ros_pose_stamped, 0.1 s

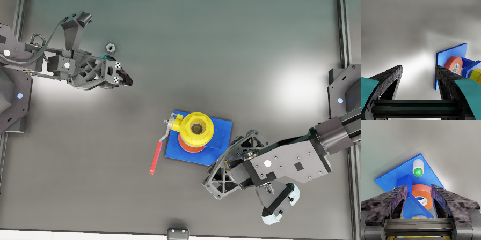R -155 -104 88, 10 10 -99, -74 67 0, 34. L 24 139 86, 5 -68 -73, -13 -73 67, 48. Camera -194 5 811, 18 -1 -98, 3 -100 1
right_pose: {position: {x: -0.1555, y: -0.1038, z: 0.0876}, orientation: {x: -0.405, y: 0.912, z: 0.026, w: 0.064}}
right_gripper: {position: 0.0338}
left_pose: {position: {x: 0.0245, y: 0.1392, z: 0.0863}, orientation: {x: 0.930, y: -0.053, z: 0.045, w: 0.362}}
left_gripper: {position: 0.0475}

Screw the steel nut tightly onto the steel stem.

right_pose: {position: {x: -0.1554, y: -0.1037, z: 0.0878}, orientation: {x: -0.405, y: 0.912, z: 0.026, w: 0.064}}
right_gripper: {position: 0.0334}
left_pose: {position: {x: 0.0568, y: 0.1514, z: 0.0781}, orientation: {x: 0.959, y: -0.003, z: 0.057, w: 0.277}}
left_gripper: {position: 0.0485}
